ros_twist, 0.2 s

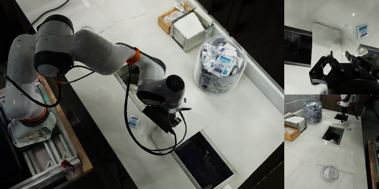R 484 -313 43, -3 4 -100, -28 96 5, 56. Camera 68 -825 1484, 24 41 -88, 86 -50 0

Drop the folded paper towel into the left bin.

twist: {linear: {x: -0.005, y: 0.030, z: -0.001}, angular: {x: 0.00, y: -0.01, z: 0.18}}
gripper: {position: 0.056}
